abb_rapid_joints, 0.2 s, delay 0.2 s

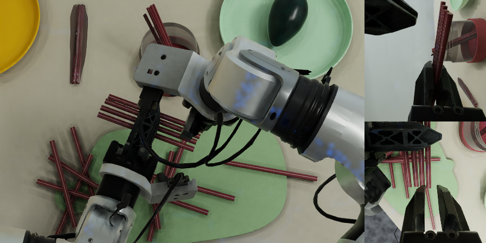R joints -94 -39 71 8 60 81 40, 302 -28 126, 8 24 -97, 93 -36 -1, 14. L joints -46 38 -94 -29 31 74 20, 323 28 101, 93 -35 -1, 3 12 -99, 3. Camera 26 -20 833, 36 2 -93, 0 -100 -2
T_ROB_R: MoveAbsJ [-93.5,-39.0,71.2,8.2,60.4,80.5,39.5], vmax, fine, tool0;
T_ROB_R: g_MoveTo 14.1;
T_ROB_L: MoveAbsJ [-45.6,38.5,-93.6,-28.7,30.8,73.9,20.3], vmax, fine, tool0;
T_ROB_L: g_MoveTo 2.7;

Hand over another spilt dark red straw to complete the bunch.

T_ROB_R: MoveAbsJ [-86.5,-68.4,77.7,-12.5,55.6,61.7,47.9], vmax, fine, tool0;
T_ROB_R: g_MoveTo 13.2;
T_ROB_L: g_MoveTo 0.0;
